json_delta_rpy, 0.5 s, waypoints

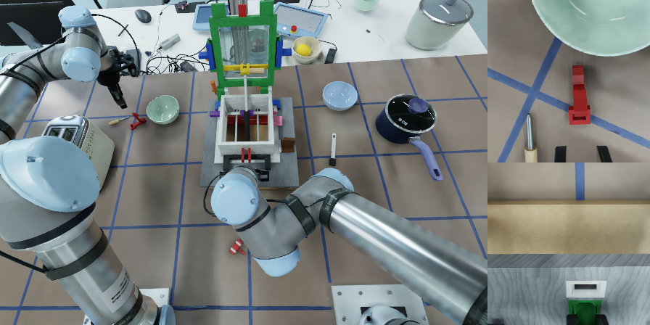R 434 -3 174, 51 -3 -86, 3 100 -2, 14. L 745 455 138, -7 15 -99, -88 -47 -1, 22. Camera 182 -28 795, 41 4 -91, -2 -100 -6

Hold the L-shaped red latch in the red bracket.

{"right": {"position": {"x": -16.1, "y": 0.9, "z": 27.2}, "rotation": {"roll": 0.1, "pitch": -0.1, "yaw": 0.0}, "grip": 0.33}, "left": {"position": {"x": 6.6, "y": -14.4, "z": -71.4}, "rotation": {"roll": -0.2, "pitch": 0.5, "yaw": 1.0}, "grip": 0.34}}
